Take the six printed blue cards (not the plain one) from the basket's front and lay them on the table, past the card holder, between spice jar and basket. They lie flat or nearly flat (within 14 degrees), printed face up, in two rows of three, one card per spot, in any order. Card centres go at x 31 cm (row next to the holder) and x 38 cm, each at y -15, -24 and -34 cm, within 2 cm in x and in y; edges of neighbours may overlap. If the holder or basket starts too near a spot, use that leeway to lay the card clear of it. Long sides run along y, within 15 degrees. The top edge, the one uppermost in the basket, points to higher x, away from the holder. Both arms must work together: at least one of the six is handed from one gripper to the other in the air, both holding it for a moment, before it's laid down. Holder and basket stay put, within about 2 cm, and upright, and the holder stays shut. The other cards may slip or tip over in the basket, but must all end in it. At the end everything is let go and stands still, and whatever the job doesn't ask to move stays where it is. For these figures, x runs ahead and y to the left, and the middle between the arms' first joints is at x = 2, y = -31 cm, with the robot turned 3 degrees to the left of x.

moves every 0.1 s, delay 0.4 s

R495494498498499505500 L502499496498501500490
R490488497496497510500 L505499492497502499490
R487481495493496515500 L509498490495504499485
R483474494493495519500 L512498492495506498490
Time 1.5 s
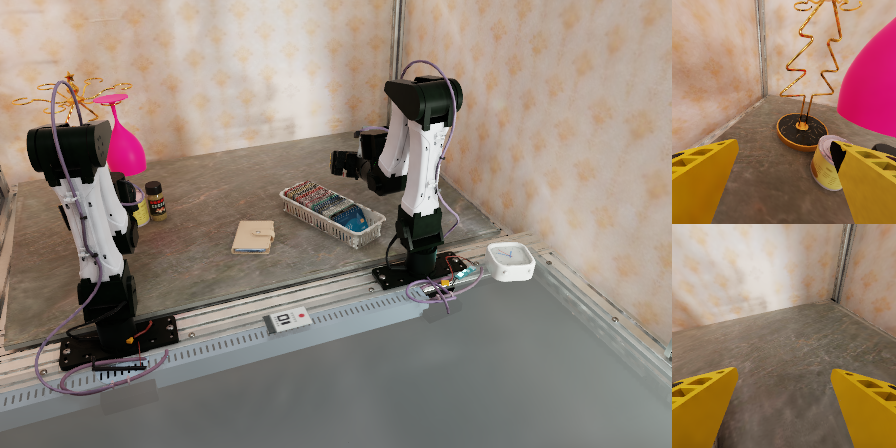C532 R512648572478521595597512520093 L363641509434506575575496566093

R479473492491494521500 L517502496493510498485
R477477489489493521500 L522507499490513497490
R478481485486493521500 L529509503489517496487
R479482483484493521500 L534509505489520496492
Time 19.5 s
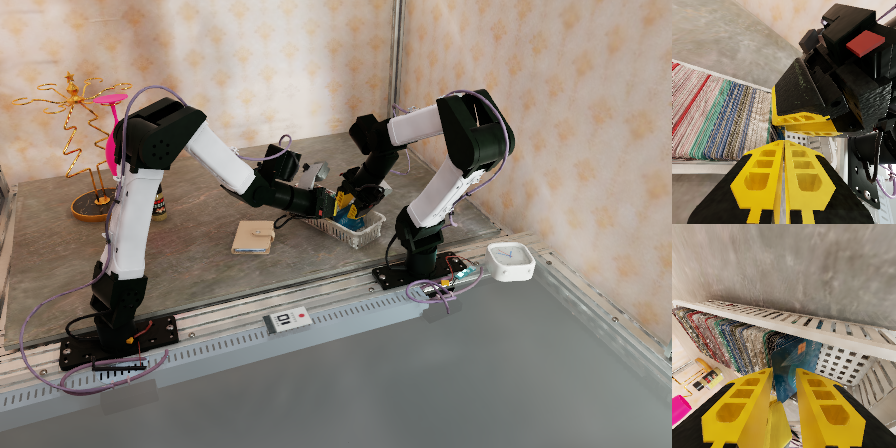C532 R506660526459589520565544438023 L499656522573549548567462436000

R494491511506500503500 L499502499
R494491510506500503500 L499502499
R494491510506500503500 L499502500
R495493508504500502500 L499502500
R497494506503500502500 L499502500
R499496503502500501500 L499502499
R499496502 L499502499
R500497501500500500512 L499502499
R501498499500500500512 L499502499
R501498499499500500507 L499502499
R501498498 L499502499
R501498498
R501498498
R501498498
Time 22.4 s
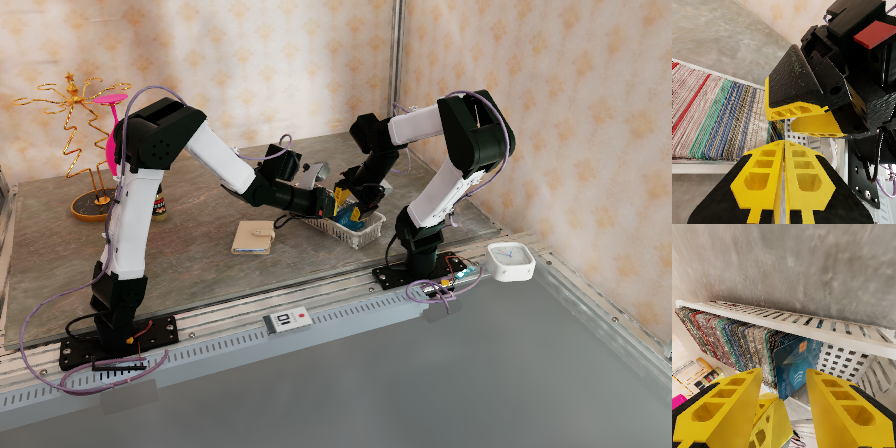C532 R506659526458588522565546439048 L499656522573549547567462436000

R499492501504500502500 L492464508502500499500
R499500500500500500500 L489453511503500497500
R500503500 L488446513505500496500
R499503501 L489444514506501496500
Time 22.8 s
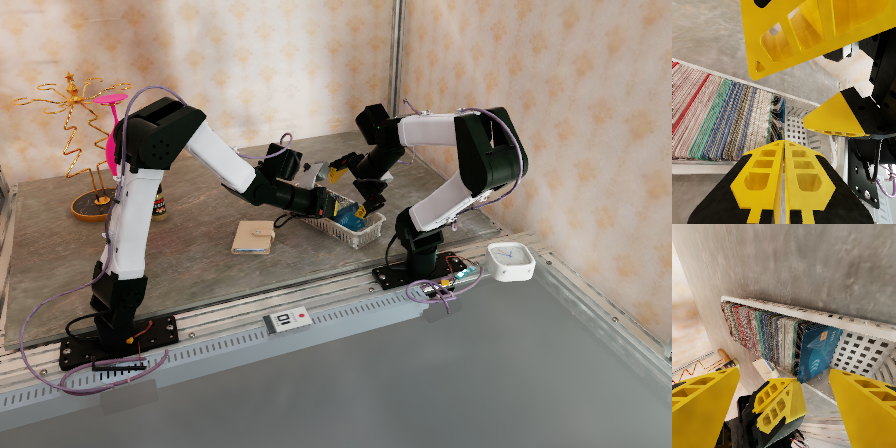C532 R506651527451581533561558446090 L499656522573550547567462437000

R497501504501500500500 L493455510506502496500
R495500507 L496466507506502496500
R492499509503500502500 L493476497505502497500
R490497512505500503500 L490478490505503496500
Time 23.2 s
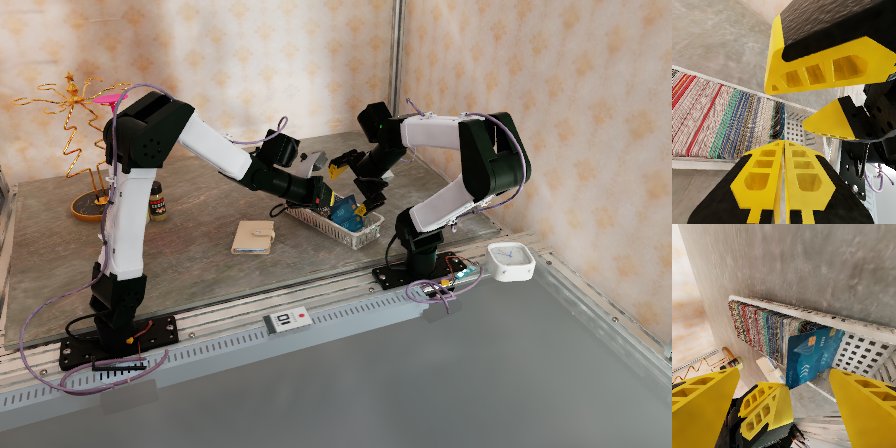C532 R506649527451580534560560447090 L496649523571553546568461438000

R489495515506500504500 L480477482506503496500
R488494517507500504500 L472478477506503496500
R489495514506500503500 L466477481506506495500
R491496512505500503500 L462476486506509494500
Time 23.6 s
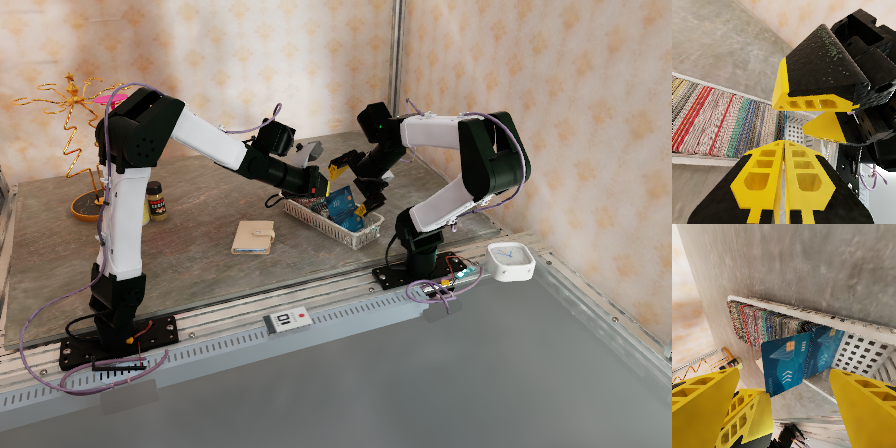C532 R506650527451580534560560447090 L494645524571554546569461439000

R492496510505500503500 L467478490505510493500
R493496508504500502500 L467479495505513493500
R493496508504500502500 L469479499504516493500
R493497507504500502500 L471480501504516493500
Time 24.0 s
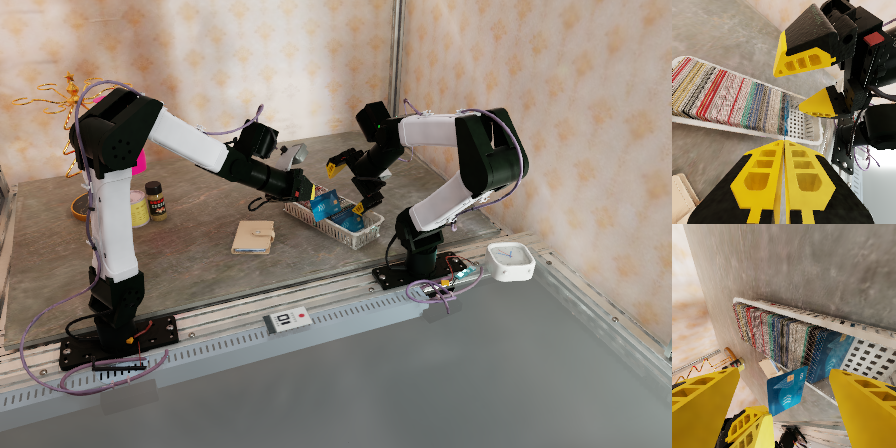C532 R504650529450579535559561448090 L484644518570555545569461439000

R493497507504500502500 L473481505504516493500
R493497507504500502500 L477480510505518493500
R494497507503500502500 L480480515505517493500
R494497507503500502500 L478488519503518493500
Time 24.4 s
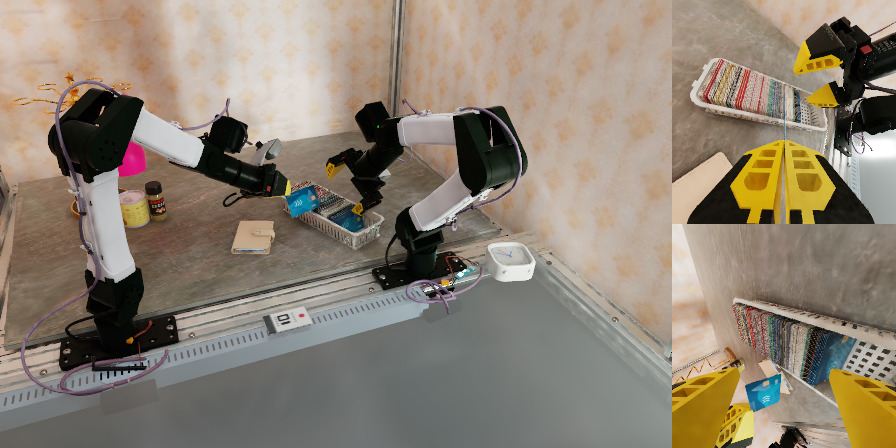C532 R504650530450579535559561448090 L471643520574553541565458437000

R495498507503501502500 L477496517501518494500
R495498506503501502500 L480497514501517494500
R496498506503501502500 L480497515501517493500
R496498505 L481497516500518492500
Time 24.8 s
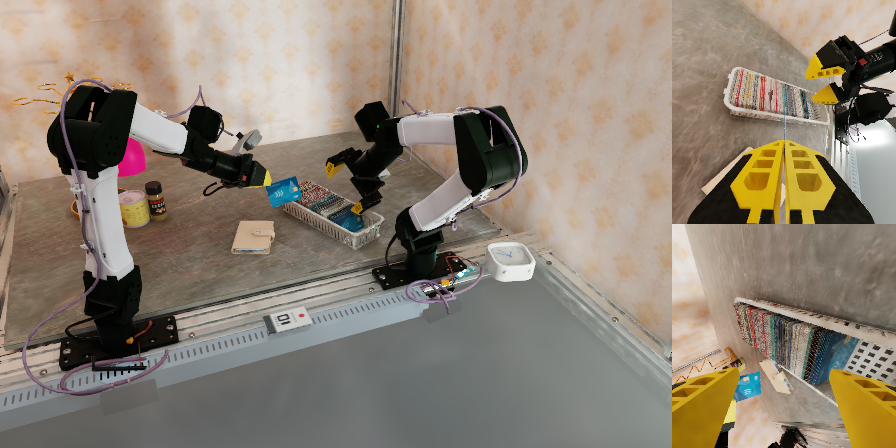C532 R504649530449579536559562448090 L460640526579551534558456432000

R497499505 L481499519500518492500
R497499504 L482502517499518492500
R497499504 L486505510498517491500
R497499504 L490506507497517491500
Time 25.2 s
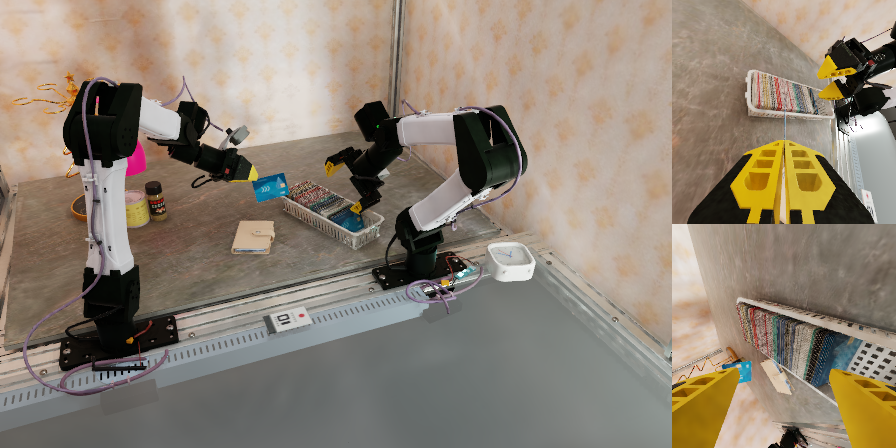C532 R503649531449578536559563449090 L452641535583550525550453427000

R497499504 L492511503496515491500
R497499504 L493514503496513491500
R497500504 L496517499497509491500
R499501503 L499515497498506492500
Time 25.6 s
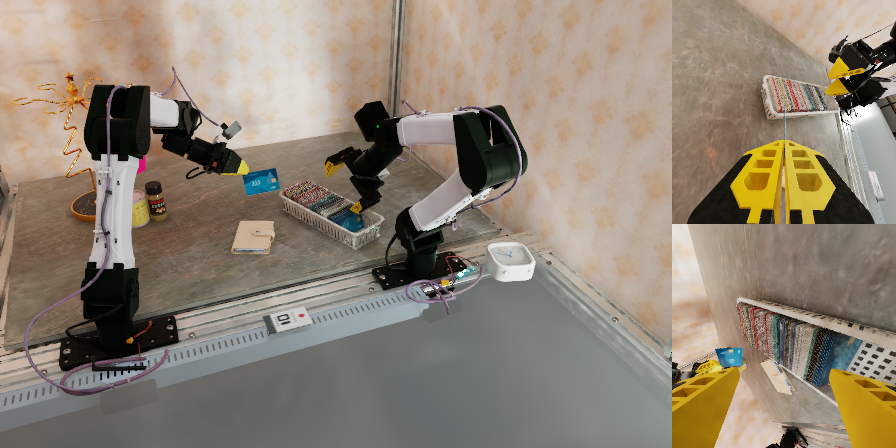C532 R503649531449578536559563449090 L446643546586549513539453421000

R501503502 L501511497499503492500
R501504501 L502506501501502492500
R502504500 L502504502501501492500
R502504500 L502505503501500493500
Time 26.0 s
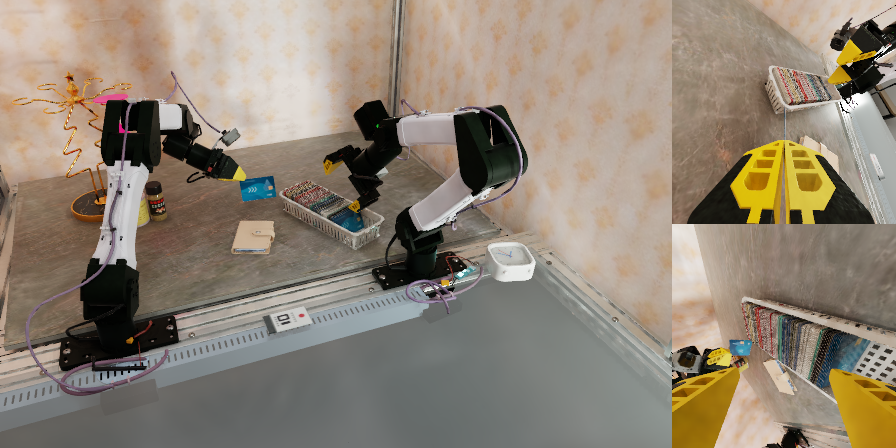C532 R502648531447576538558565451090 L443651550588548502529450418000

R502505500 L502505503501500493500
R502505500 L502506503502500493500
R502505500 L502506503502500493500
R502505500 L503507501500500494500
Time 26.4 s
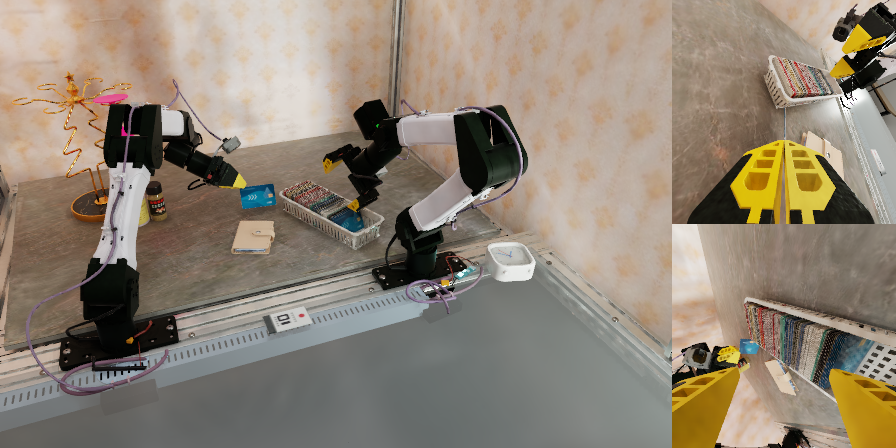C532 R502648532447576538558565451090 L443655549588547500527449418000

R502505500 L504509498498500496500
R502505500 L503508497498500496500
R502505499 L503508497498500495500
R502504499 L503507499498500495500
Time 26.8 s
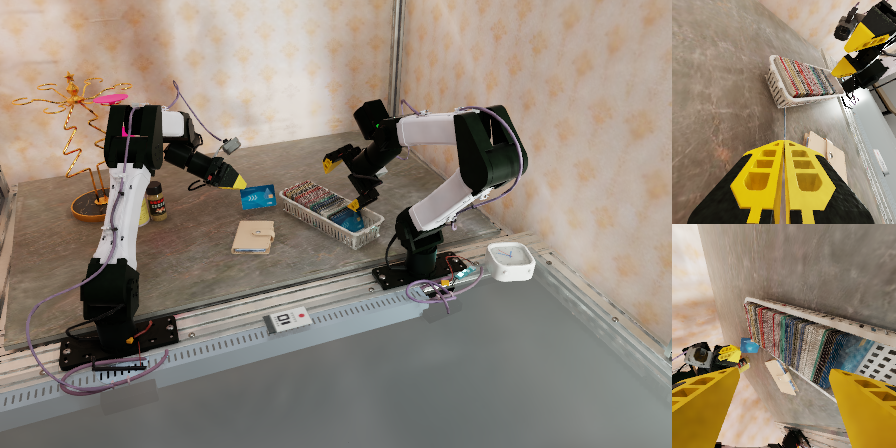C532 R502648532447576538558565451090 L443655550588547500527450418000

R501503499 L503506499499500495500
R501502499 L503506499499500495500
R501502499 L503505499499500495500
R501502499 L503505499499500495500
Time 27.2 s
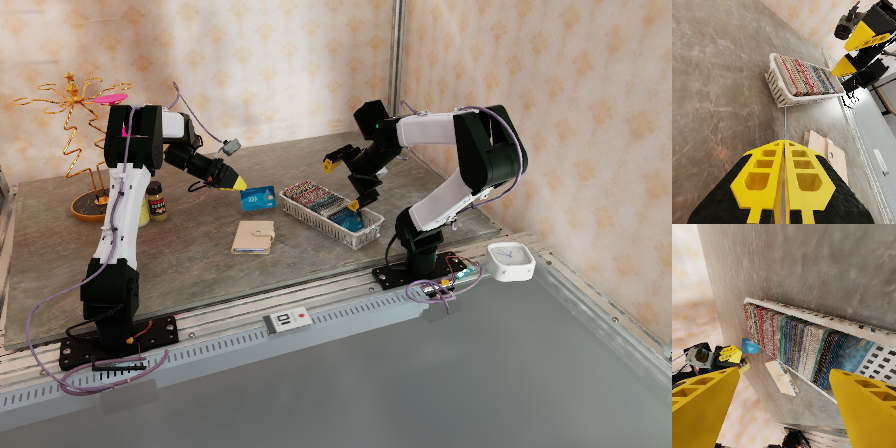C532 R502648532447576538558565451090 L443656549588547500527449418000

R501502499 L503505499499500495500
R501502499 L503505499499500495500
R501502499 L503505499499500495500
R501502499 L503504500499500496500
L503502500499500496500
L502500500
L502498500
L502498500
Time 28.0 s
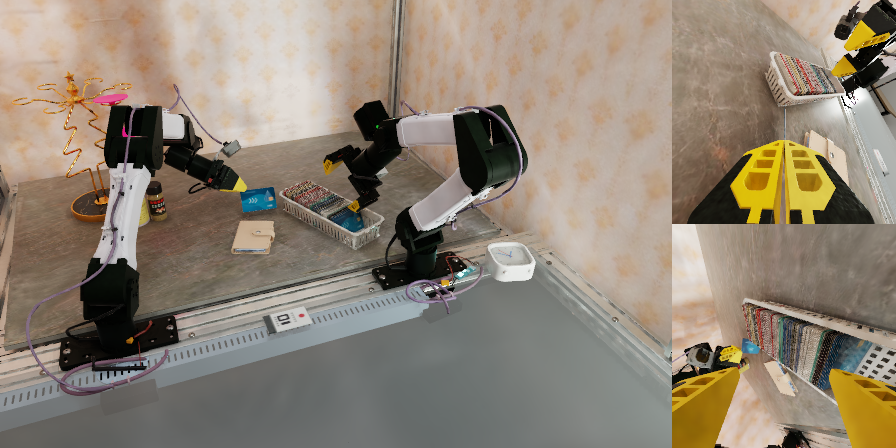C532 R502648532448576538558565450090 L444657549589547500527448419000

L501498500
L501498500
L501498500
L501498500
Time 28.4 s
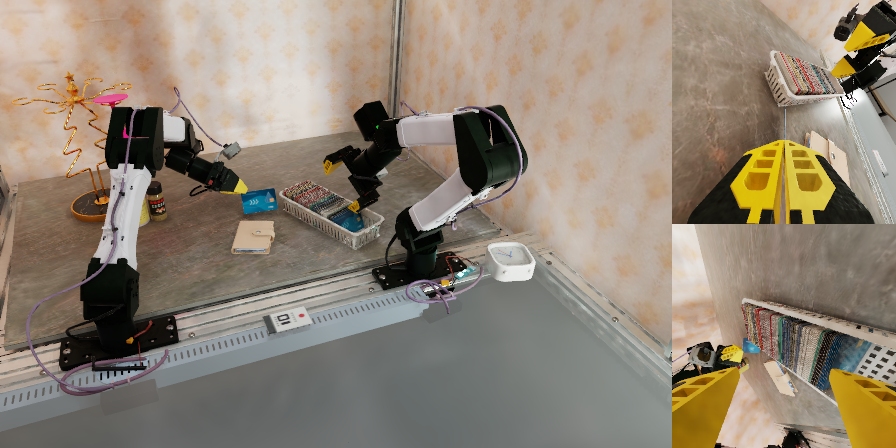C532 R502649532448576538558565450090 L444658549589545499526447419000

L501498500
L501498500
hold
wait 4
L502504498499501501500
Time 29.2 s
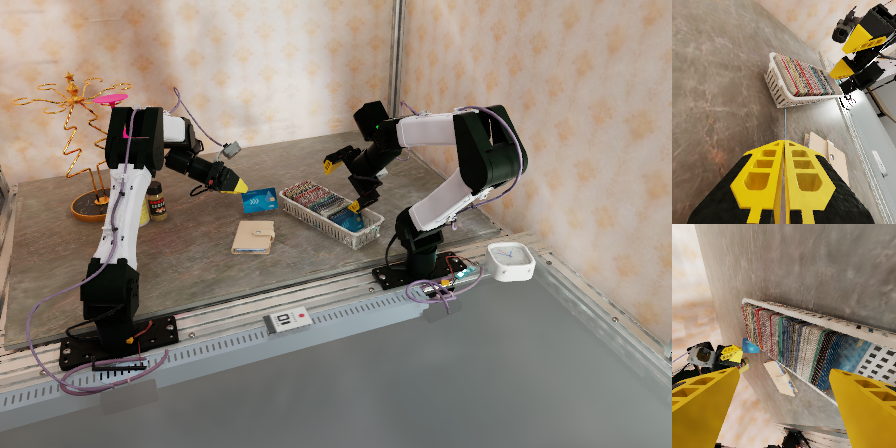C532 R502649532448576538558565450090 L444658549590544499525447419000

L504508497
L505510496498501501500
L505509497498501501500
L505507498
L505505498
L503502499
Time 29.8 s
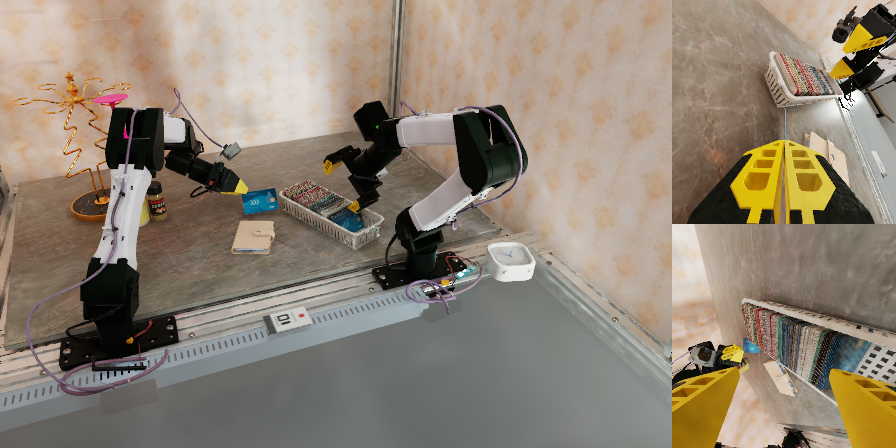C532 R502649532448576538558565450090 L444659549590544499525446420000

L502500499
L502500499499501501524
L502500499500501501524
L502500499500501501517
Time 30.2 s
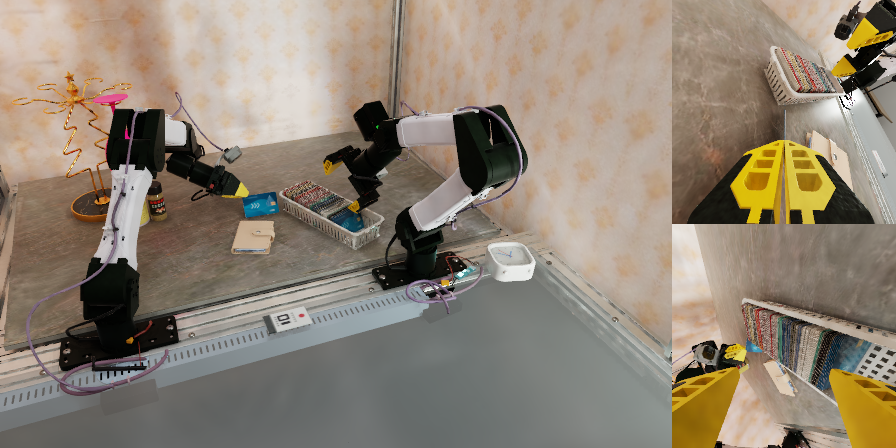C532 R502649532448576538558565450090 L445660549590544498525445420000

L502498500
L502497500
L502497500
L502497500500500501525
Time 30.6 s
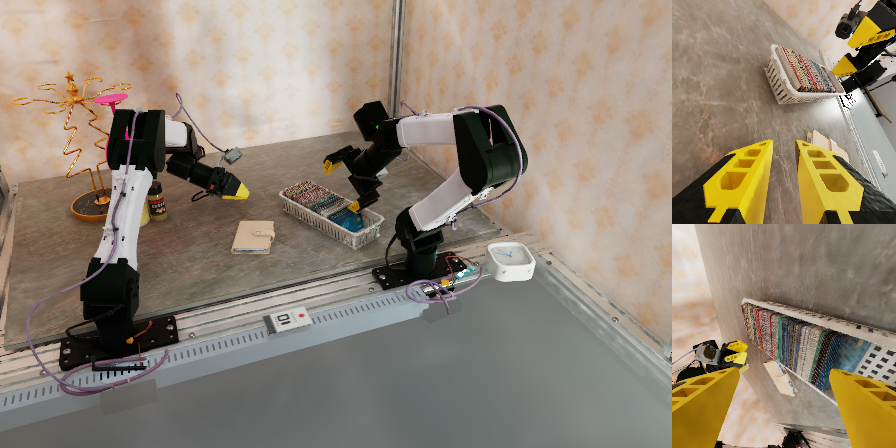C532 R502649532448576538558565450090 L445661549590544498525445420023

L502497500500500501525
L502497500500500501513
L502497500
L502497500
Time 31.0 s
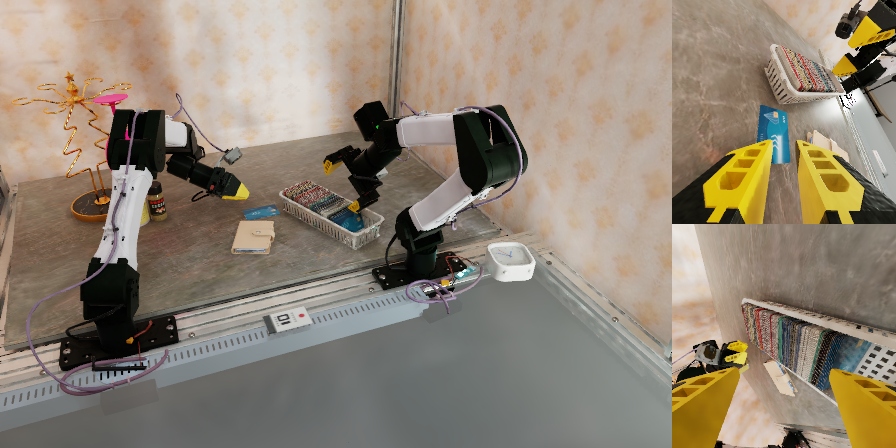C532 R502649532448576538558565450090 L445661549590544498525445420029

L502497500
L500492503
L499488506
L499483503502499507509
L499482497502498513509
L501486486503497519514
